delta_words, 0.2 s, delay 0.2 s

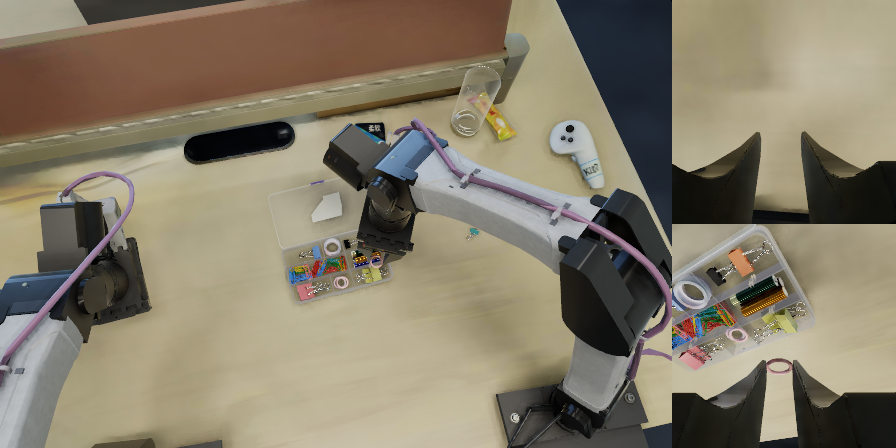R 65 786 275, -1 100 8, 97 3 -23, 19. L -294 759 194, -10 92 38, 97 0 26, 30. Camera 868, 0 92 38, 100 0 0

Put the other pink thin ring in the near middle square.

R left 43 down 25 near 15 tipaway 1 cw 8 tipright 3 close 12 L right 0 tipaway 0 open 1
